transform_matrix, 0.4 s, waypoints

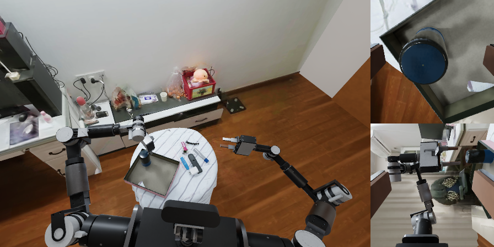R 514 -173 282, 6 100 1, 0 1 -100, 61. L 481 284 176, 4 -1 -100, -71 -71 -2, 74. Camera -72 18 1165, 62 4 -78, 10 -99 3
right matrix: 0.998 -0.002 0.059 0.514 -0.059 0.006 0.998 -0.173 -0.003 -1.000 0.006 0.282; gripper: 0.061
left matrix: 0.704 -0.709 0.040 0.481 -0.709 -0.705 -0.014 0.284 0.038 -0.018 -0.999 0.176; gripper: 0.074

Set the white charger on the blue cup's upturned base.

right matrix: 0.998 -0.002 0.060 0.514 -0.060 0.006 0.998 -0.172 -0.003 -1.000 0.005 0.282; gripper: 0.062
left matrix: 0.537 -0.822 0.190 0.470 -0.794 -0.569 -0.216 0.081 0.286 -0.035 -0.958 0.102
